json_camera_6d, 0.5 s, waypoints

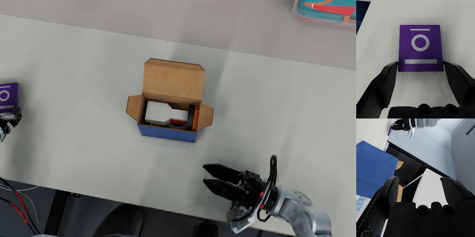R 60 109 764, -93 -36 -1, -10 30 -95, 58. L -395 -18 904, -10 -47 88, 99 -10 6, 62. Camera 899, 0 -25 -97
{"right": {"position": [0.060, 0.109, 0.764], "rotation": [-0.347, 0.883, 0.316, -0.103, 0.299, -0.949], "gripper": 0.058}, "left": {"position": [-0.395, -0.018, 0.904], "rotation": [-0.062, -0.878, -0.474, 0.993, -0.101, 0.057], "gripper": 0.062}}

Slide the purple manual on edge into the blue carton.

{"right": {"position": [0.059, 0.108, 0.765], "rotation": [-0.335, 0.886, 0.321, -0.108, 0.302, -0.947], "gripper": 0.058}, "left": {"position": [-0.389, -0.029, 0.888], "rotation": [-0.077, -0.866, -0.494, 0.994, -0.108, 0.034], "gripper": 0.050}}
